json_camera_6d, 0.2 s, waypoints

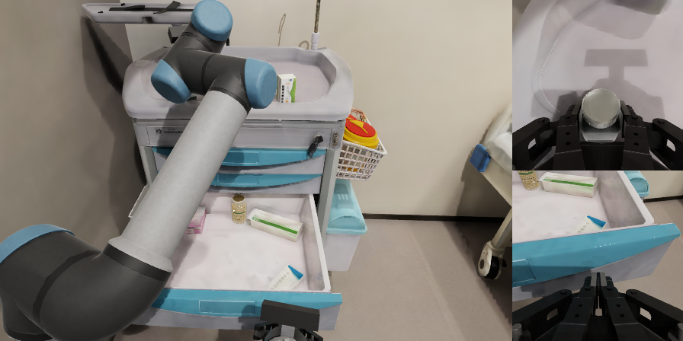R 67 309 640, 16 11 98, 98 12 -17, 1. L -180 -221 849, -35 20 92, 88 -27 39, 34. Camera 1270, 0 -83 -56
{"right": {"position": [0.067, 0.309, 0.640], "rotation": [0.134, -0.987, 0.091, 0.979, 0.117, -0.168], "gripper": 0.001}, "left": {"position": [-0.180, -0.221, 0.849], "rotation": [-0.323, -0.943, 0.078, 0.879, -0.268, 0.395], "gripper": 0.034}}

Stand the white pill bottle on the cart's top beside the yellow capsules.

{"right": {"position": [0.066, 0.312, 0.642], "rotation": [0.132, -0.987, 0.097, 0.979, 0.115, -0.168], "gripper": 0.000}, "left": {"position": [-0.180, -0.221, 0.848], "rotation": [-0.322, -0.944, 0.077, 0.880, -0.268, 0.392], "gripper": 0.000}}
